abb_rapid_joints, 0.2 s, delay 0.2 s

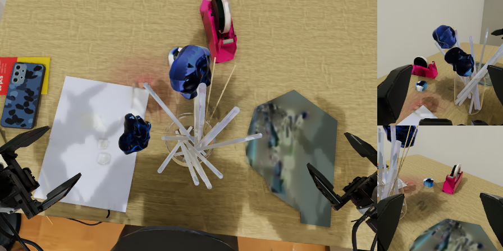R joints 7 -41 -47 -18 46 20 70, 231 -240 226, 71 69 -10, 70 -71 4, 82. L joints 8 30 72 -40 -58 44 -75, 169 202 269, 66 -75 10, -74 -66 -7, 82. Camera 149 19 701, 20 -1 -98, 12 -99 4
T_ROB_R: MoveAbsJ [7.5,-41.0,-46.5,-18.4,45.8,20.4,70.1], vmax, fine, tool0;
T_ROB_R: g_MoveTo 81.8;
T_ROB_L: MoveAbsJ [8.3,30.1,72.0,-39.7,-57.5,43.6,-75.2], vmax, fine, tool0;
T_ROB_L: g_MoveTo 81.8;

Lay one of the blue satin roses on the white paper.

T_ROB_R: MoveAbsJ [6.0,-40.4,-47.7,-19.2,49.6,20.1,72.2], vmax, fine, tool0;
T_ROB_L: MoveAbsJ [9.1,30.5,72.4,-39.9,-59.2,43.2,-74.6], vmax, fine, tool0;
